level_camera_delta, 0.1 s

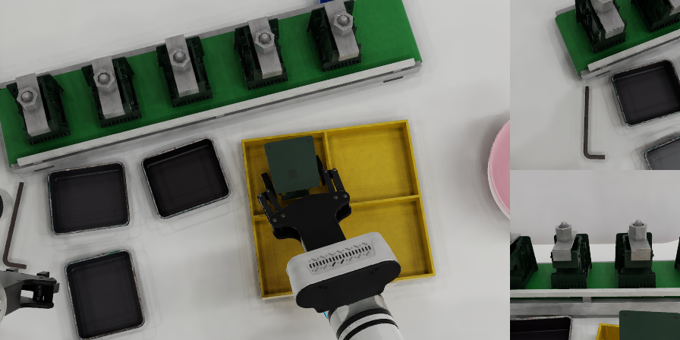R 45 911 216, -29 47 83, 94 0 33, 53. L -228 832 93, 3 97 24, 99 0 -13, 24. Camera 950, 0 97 24, 100 0 0

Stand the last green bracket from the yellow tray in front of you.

R501497499501499500494 L500500500500500500499
